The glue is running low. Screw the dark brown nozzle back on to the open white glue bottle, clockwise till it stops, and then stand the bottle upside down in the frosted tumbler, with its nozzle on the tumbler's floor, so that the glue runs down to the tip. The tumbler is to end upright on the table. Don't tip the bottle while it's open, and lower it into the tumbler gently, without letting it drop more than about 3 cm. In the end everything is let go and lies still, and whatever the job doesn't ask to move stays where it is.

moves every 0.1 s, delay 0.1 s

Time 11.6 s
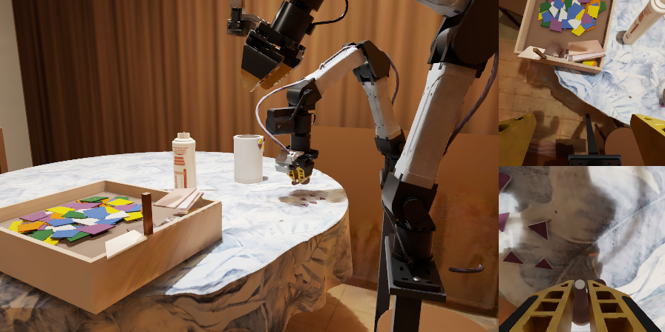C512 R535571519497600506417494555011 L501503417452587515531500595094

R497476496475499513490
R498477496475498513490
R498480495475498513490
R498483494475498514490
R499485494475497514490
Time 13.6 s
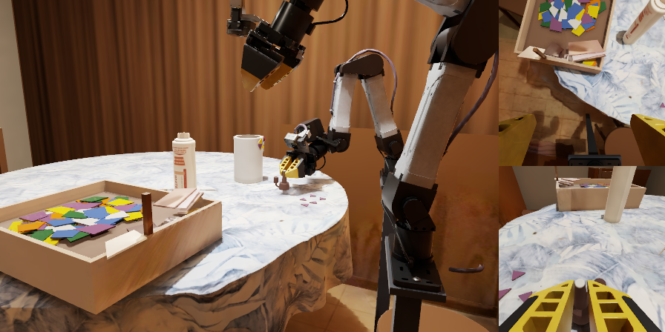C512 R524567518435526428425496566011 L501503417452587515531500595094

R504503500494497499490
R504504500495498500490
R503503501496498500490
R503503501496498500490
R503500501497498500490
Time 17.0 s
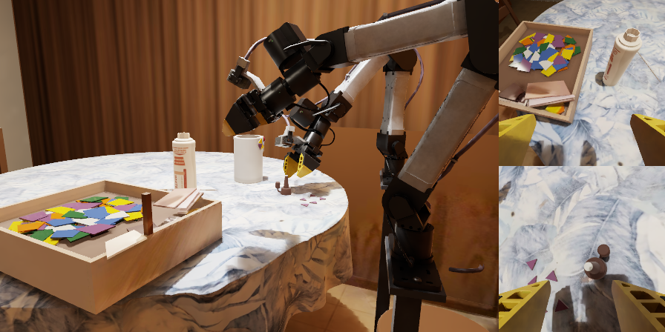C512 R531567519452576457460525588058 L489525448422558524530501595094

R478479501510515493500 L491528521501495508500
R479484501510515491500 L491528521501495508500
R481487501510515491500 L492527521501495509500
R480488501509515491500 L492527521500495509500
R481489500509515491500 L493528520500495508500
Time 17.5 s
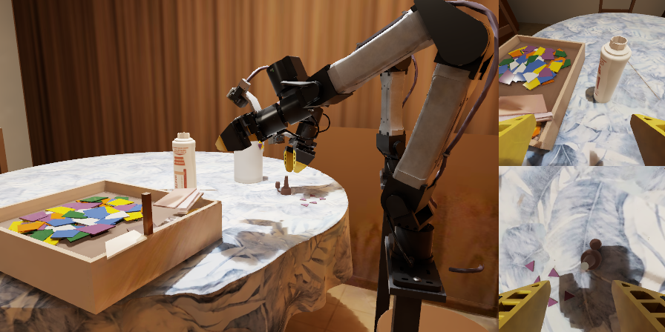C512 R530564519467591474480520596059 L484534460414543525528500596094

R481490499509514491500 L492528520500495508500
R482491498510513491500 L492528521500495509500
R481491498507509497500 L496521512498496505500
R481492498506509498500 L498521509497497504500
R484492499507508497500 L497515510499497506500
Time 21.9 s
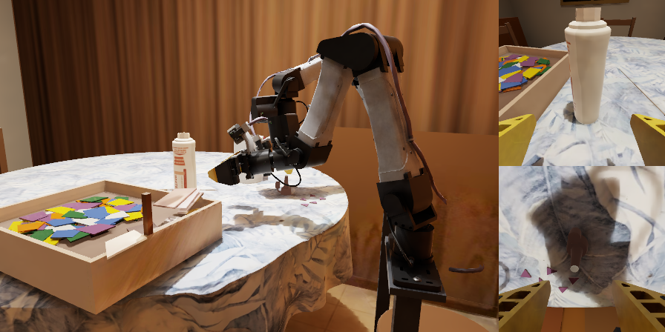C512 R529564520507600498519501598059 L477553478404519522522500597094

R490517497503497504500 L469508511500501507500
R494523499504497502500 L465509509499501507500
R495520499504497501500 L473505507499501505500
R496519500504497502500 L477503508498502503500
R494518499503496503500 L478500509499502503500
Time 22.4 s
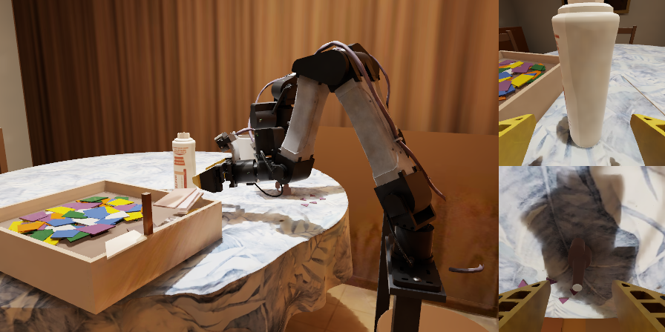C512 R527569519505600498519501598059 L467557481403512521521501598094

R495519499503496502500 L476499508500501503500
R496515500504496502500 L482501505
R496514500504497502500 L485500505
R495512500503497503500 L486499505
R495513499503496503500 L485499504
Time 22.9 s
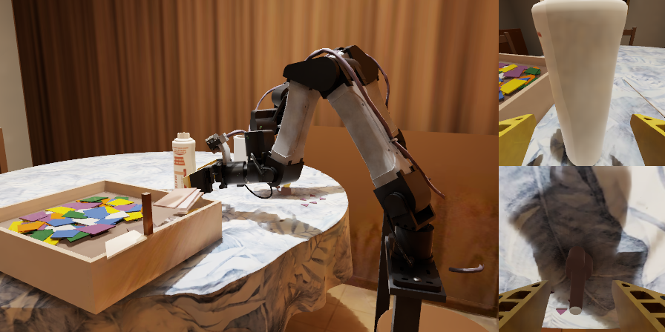C512 R527574519505600498519501598059 L461558483403511521522501598094

R496513500504496502500 L485501503
R495512500504496502500 L487502503
R495512499504497502500 L487502503
R495512499503497502500 L487502503
R495510500503496503500 L489501502
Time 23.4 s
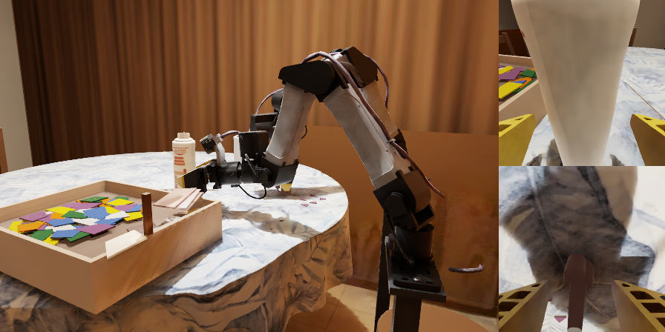C512 R527577519505600498519501598059 L457558484403510522522500598094

R495508500504497503500 L492500502
R495505500504496502500 L494500502
R495504500503497503500 L494500502
R494504500503497503500 L494500501
R494504500503497503500 L495500501
R494503499503496503500 L495500501
R494503499503496503500 L495500501
R494503499503497503500 L494500501
R494503499503497503500 L494500501
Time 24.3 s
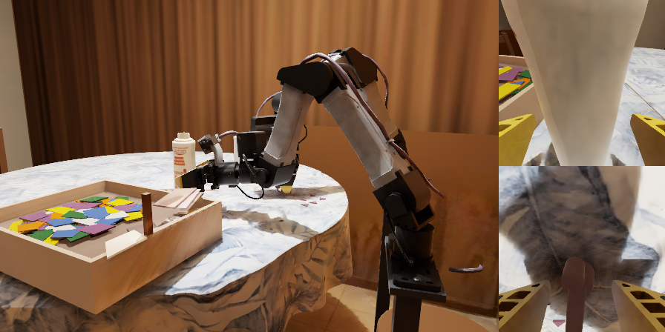C512 R528578519505600498519501598059 L456558485403510522522500598094

R494503499503497503500 L495500500
R494503499503497503500 L496500500
R494503499503497503500 L496500501
R495503500503497502500 L497500501
R496502501503497502500 L496500501
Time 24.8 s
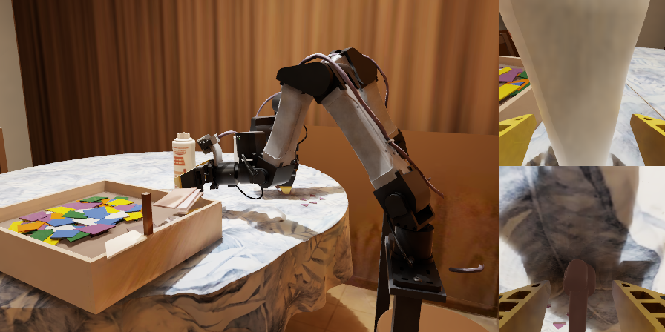C512 R527578519504600499518500598059 L456558485403510522522501598094

R496500501502498502500 L496500500
R496499500 L496500500
R497499499 L497500500
R497499499 L497500500
R497499499 L497500500
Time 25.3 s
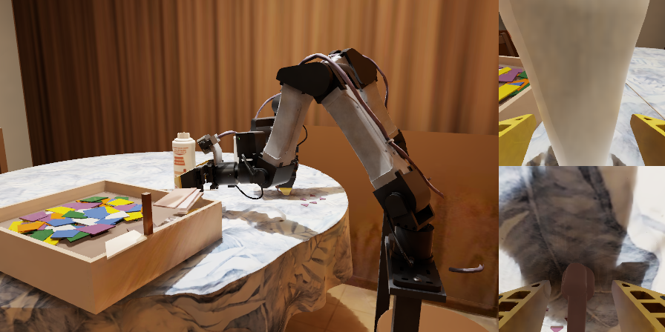C512 R527579519504600501517498599059 L456558485403510522522501598094

R497499499 L496500500
R497499499 L497500500
R497499499 L497500501
R497499500 L497500501
R497499500 L497500501
R497499500 L497500501
R498499500 L497500500
R498499500
R498499499
R498499499
R498499500
R498499500499499500460 L499500501500500501460
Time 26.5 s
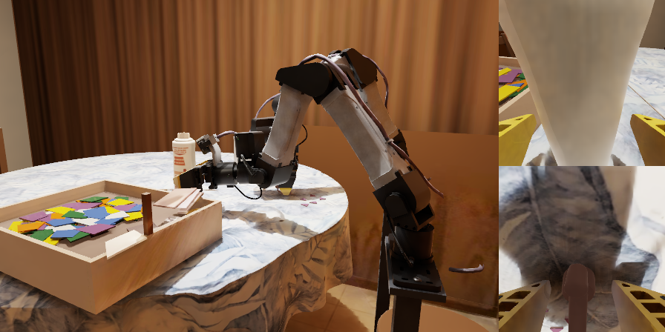C512 R527579519503600501516498599059 L455558485403510522522501597094

R498499500500499500460 L500500500500500501460
R498499500500500500462 L500500500500500500460
R498499500499500501467 L500499500500500500460
R497498500499500501467 L500499500501500501460
R498498500499500501467 L500499500501500501460
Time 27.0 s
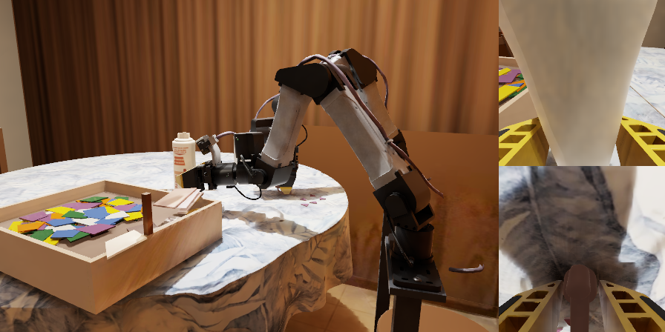C512 R527579519503600501516498599033 L455559485403510522522502597056

R498498499 L500499500500500500460
R498498500
R498498500
R498498500
R498498500
R498498500
R498498500
R498498500
R498498499
R499498499
R499498499
R499498499
R499498499
R499498499
R499498499
R499498499
R499498499
R499498499
hold
R499498499
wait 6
R499493500 L500491501502500502490
R500487501500499500490 L500482502503501503490
R503473503500496501490 L506478505503503503490
R504459504500493503490 L513474509503506503490
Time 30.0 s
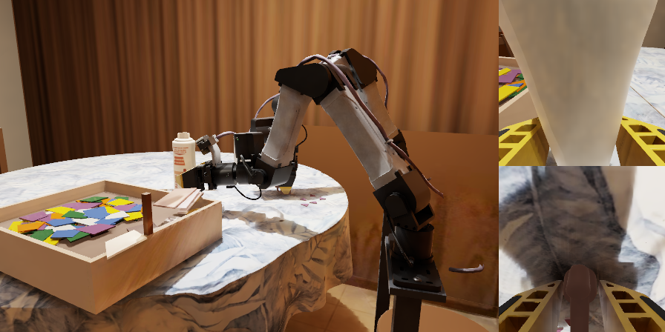C512 R527578519503600501514498599033 L455559485403510522523502597056

R504449505499489505490 L524472515503510503490
R503446505499487507490 L532471520504513504490
R505452506499487506490 L536469525505514505490
R507457508500486505490 L541469531505517506490
R508459510501486504490 L544468533506518506490
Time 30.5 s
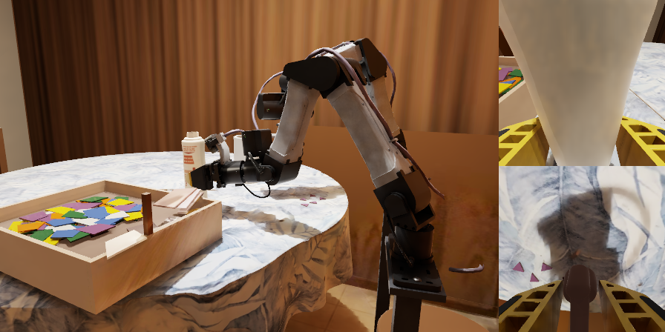C512 R530561520499600500501500600033 L463558488406514532533503595056

R508457511501486505490 L545468532506519506490
R503467509501490505490 L534468525506514506490
R503467509501489505490 L534467524507514506490
R506466511501488504490 L537467525507515506490
R509460513501487504490 L543468527507517506490
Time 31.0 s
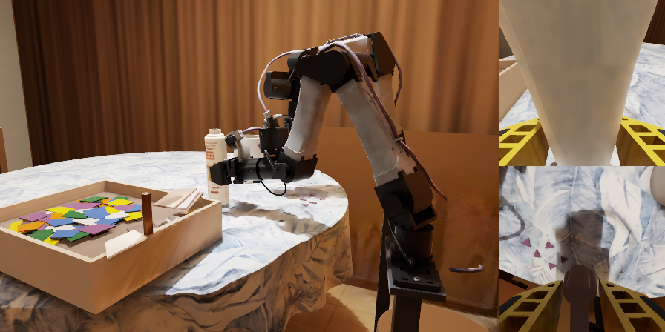C512 R533548522495600499485501599033 L476558497414514549550502587056

R505466510501490505490 L535468524507514506490
R504466509501490505490 L536469524507515505490
R507466510501489504490 L539470524507515505490
R509461512501487504490 L545470526507517505490
R506468510501490505490 L536470522507514505490
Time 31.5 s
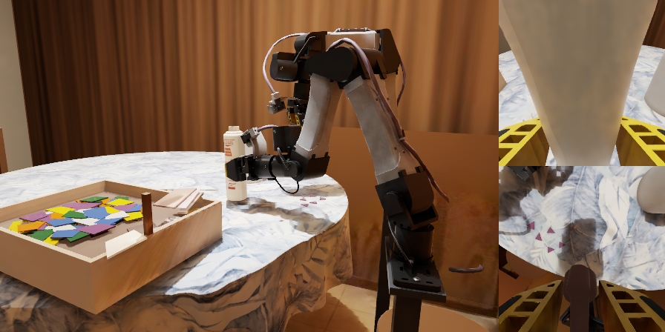C512 R536535525492600498471500596033 L489557504424515563564502577056

R505471508501491505490 L537471523507515505490
R507474508501491503490 L539471523508515505490
R508471509501490502490 L545473525508517505490
R505476508501493503490 L538473521507514505490
R503481506500494503490 L538473521507514504490
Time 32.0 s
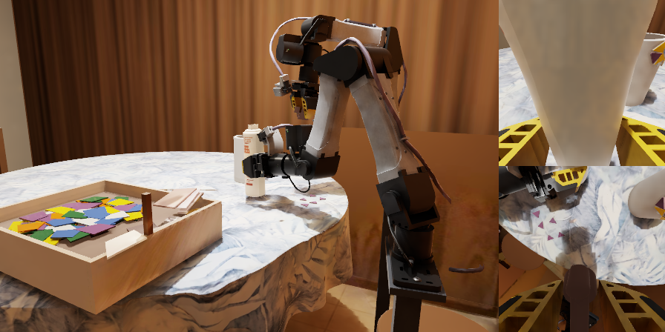C512 R539524528489599497459498591033 L502556512437514576577501564056

R504486506500496501490 L539474521507514504490
R505487506501496501490 L545474524508516504490
R503489505 L538474520508514504490
R503493504502486501490 L539476520507514504490
R503495503504475501490 L540478521507514503490
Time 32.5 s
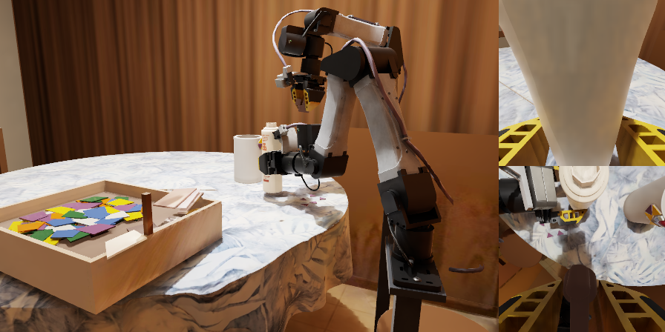C512 R539520529487599496452497588033 L515556520450513586587500550055

R503496503506465502490 L546479524507516503490
R503496503507456502490 L550480527507516503490
R503496503508449503490 L549482528507515503490
R503496503507458502490 L537482523507511503490
R503496503508454502490 L528485521507507502490
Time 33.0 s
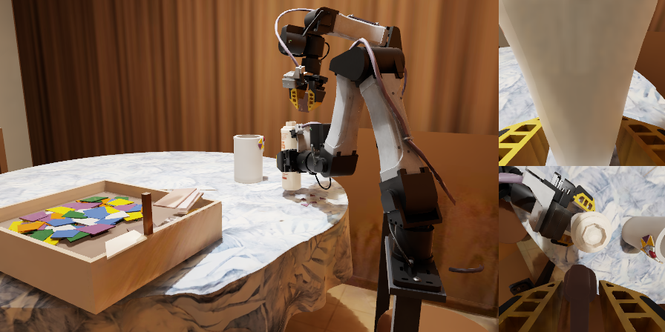C512 R539520529487599496418491557033 L530556527466513593594500535055

R503496503509448503490 L523489518507504502490
R503496503510441503490 L517492515507503502490
R503496503510437503490 L513493512507502502490
R503496503511435503490 L507491510507500502490
R503496503511434503490 L505489509507500502490
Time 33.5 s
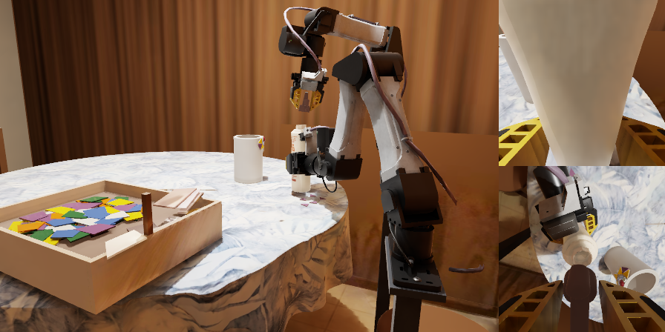C512 R539520529486599496401486493033 L537559530471513595596500529055

R503499503508452501490 L506495507504500501490
R503501503505471499490 L506501505501500500490
R502506503504486497490 L506500505
R502510503503494495490 L506500505
R502511503503497494490 L506500505
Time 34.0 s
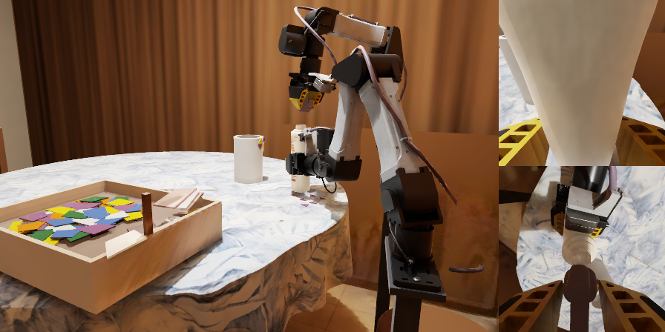C512 R539520529486599496416486447033 L537559531471512595596500529055

R502514503503499493490 L506499505
R501517503503500492490 L506499505
R501519503503500491490 L506499505
R501518504503501491490 L506499505
R502518504503501491490 L506499505
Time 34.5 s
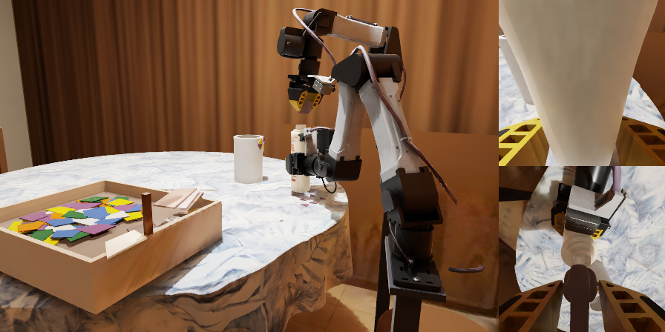C512 R538521529488599497417488445033 L537559531471512595596500530055

R502518504503501491490 L506500504
R502516504503501492490 L505500503
R503515504503501492490 L503500501
R503513504502501493490 L503500501
R503512504502501494490 L503500501
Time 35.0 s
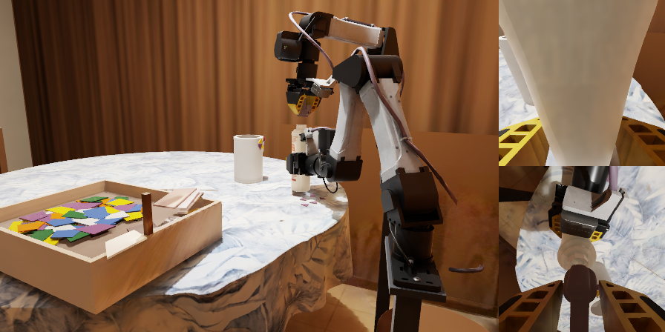C512 R538523529491600497417491445033 L537559531469511594595500531055

R503512504502501494490 L503500501
R504512504502501493490 L503500501
R504512504502501493490 L503500501
R503512504502501494490 L503500501
R503512503502501494490 L503500501
R504512503502501493490 L503500501
R504512504502501493490 L503500501
R503512503502501494490 L503500501
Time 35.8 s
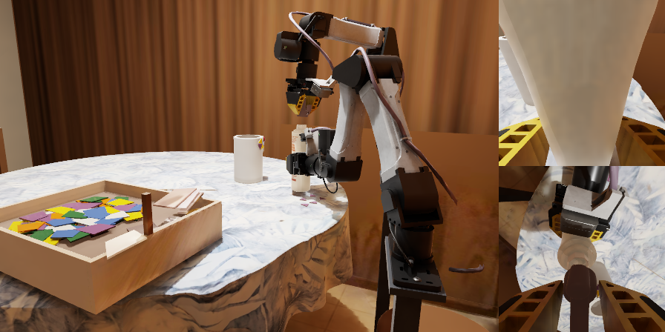C512 R538523529491600497417491445033 L537559532469511595595500531055

R503512503502501494490 L503500501
R504512503502501493490 L502500500
R504512504502501493490
R503512503502501494490
R503512503502501494490
R504512503502501493490
R504512504502501493490
R503512503502501494490
R503512503502501494490
R504512503502501493490
R504512504502501493490
R503512503502501494490
R503512503502501494490
R503514504503501493490
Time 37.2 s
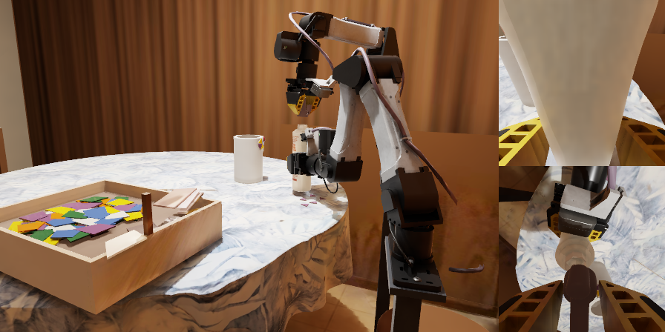C512 R538523529491600498417491445033 L538559532470510595595500530055

R503516504503501492490
R501518505503501491490
R501519505503501490490
R501516505503501491490
R502512504502501493490
R502509503502501495490
R502508503502501495490
